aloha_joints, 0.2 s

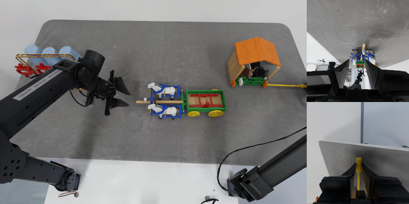R joints -49 139 111 -35 -28 49, 425 -680 26, 60 0 -80, -80 2 -60, 15. L joints -17 93 69 -51 35 -113, 290 103 130, 2 -61 -80, 100 2 0, 44. Camera 3 -16 717, 43 3 -90, 3 -100 -2
[-0.290, 1.617, 1.205, -0.893, 0.610, -1.965, 0.48, -0.856, 2.419, 1.946, -0.616, -0.492, 0.850, 0.16]

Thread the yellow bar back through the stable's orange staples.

[-0.290, 1.617, 1.205, -0.893, 0.610, -1.965, 0.49, -0.858, 2.415, 1.946, -0.615, -0.489, 0.842, 0.00]
